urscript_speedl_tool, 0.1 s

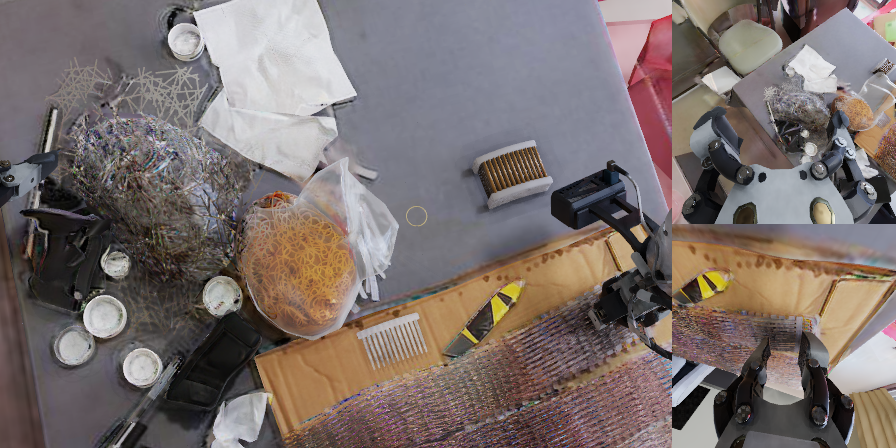R 286 1029 191, -18 98 -9, 87 21 45, 39. L -296 804 308, 31 56 77, 92 1 -38, 120. Camera 1052, 0 96 27, 100 0 0

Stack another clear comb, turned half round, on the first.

speedl(in_tool([0.002, -0.004, -0.012, 0.00, 0.01, 0.04]), a=5) # right
rq_move(202) # right
speedl(in_tool([0.000, 0.000, 0.000, 0.00, 0.00, 0.00]), a=5) # left
rq_move(0) # left
